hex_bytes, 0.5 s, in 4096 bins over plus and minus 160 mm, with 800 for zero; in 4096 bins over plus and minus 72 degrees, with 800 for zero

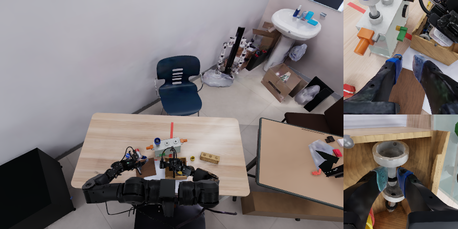R 7 1285 423, -17 92 34, -1 -35 94, 12. L -153 1152 413, 75 47 46, 52 0 -86, 13. Camera 1321, 0 84 54, 100 -1 0

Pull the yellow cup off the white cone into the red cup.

8008028047FD7F87F5B57800800800800800800DC6
